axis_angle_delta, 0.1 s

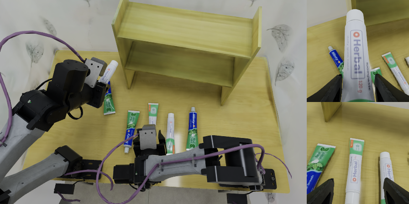R 127 35 101, 87 0 -49, 8 -99 14, 56. L 230 194 270, 66 -26 -71, -36 -93 1, 37. Camera -102 2 893, 41 4 -91, 5 -100 -2

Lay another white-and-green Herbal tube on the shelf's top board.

right position: -1.4 0.0 -0.6; rotation: 0.66 0.46 -0.60 4.1; gripper: 5.6
left position: 0.7 -1.7 5.4; rotation: -0.30 -0.95 -0.03 5.0; gripper: 3.0
